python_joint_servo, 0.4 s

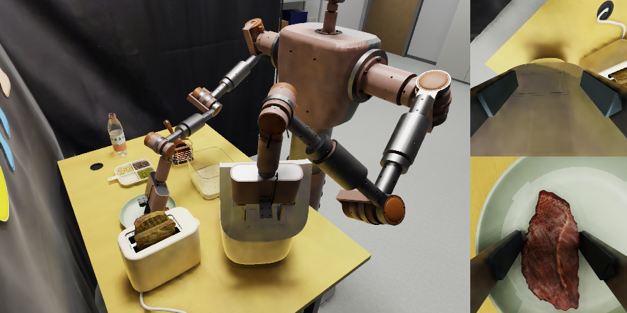R joints 157 -102 -124 -25 14 72 36, 679 -118 25, 37 -6 -93, -16 -99 0, 67. L joints -148 -74 123 -91 -63 127 -110, 512 320 317, -11 -17 -98, 85 -53 0, 78. Camera 857 722 847, -46 -69 -56, -83 55 0
right.servo_j([2.734, -1.780, -2.158, -0.445, 0.240, 1.258, 0.634])
right.gripper.move(0.067)
left.servo_j([-2.577, -1.299, 2.148, -1.587, -1.107, 2.210, -1.918])
left.gripper.move(0.078)

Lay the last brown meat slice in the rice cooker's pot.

right.servo_j([2.722, -1.710, -2.132, -0.783, 0.287, 1.520, 0.522])
right.gripper.move(0.060)
